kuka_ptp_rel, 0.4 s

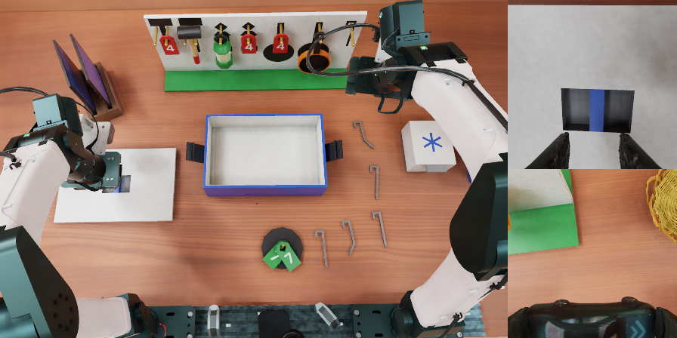R joints 7 110 85 -39 5 14, 461 -210 125, 44 -3 -90, -14 -99 -4, 77. L joints 15 92 55 -45 0 15, 286 332 69, 14 4 -99, 2 -100 -4, 33. Camera 56 26 795, 32 1 -95, -1 -100 -1

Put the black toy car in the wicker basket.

R: PTP_REL {A1 -11.23, A2 9.73, A3 11.93, A4 -1.08, A5 -1.95, A6 -8.35}
R: GRIP(35.0)
L: GRIP(32.2)
